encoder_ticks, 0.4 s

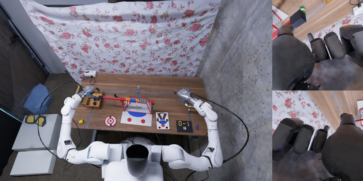R joints -73 -62 33 -108 -26 38 28, 519 -341 322, 41 13 -90, -86 -29 -43, 40, tips -43 -136 237, -42 -186 237, -13 -139 139, 5 -144 129, 24 -149 124. L joints 61 57 -23 -104 18 -19 -43, 535 364 293, 14 -26 -96, 99 7 12, 39, tips -59 143 226, -57 191 226, -25 148 130, -6 152 122, 13 163 111. Camera -184 -19 1426, 56 3 -82, 3 -100 -1
1219,1347,2421,822,1747,2477,2362,40,-43,-136,237,-42,-186,237,-13,-139,139,5,-144,129,24,-149,124,2745,2699,1788,859,2253,1827,1559,39,-59,143,226,-57,191,226,-25,148,130,-6,152,122,13,163,111

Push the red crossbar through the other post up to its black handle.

1216,1349,2425,826,1751,2474,2364,44,-43,-136,237,-42,-186,237,-13,-139,139,5,-144,129,24,-149,124,2749,2695,1795,855,2267,1829,1569,42,-58,144,226,-57,190,226,-25,148,130,-6,152,122,13,163,111
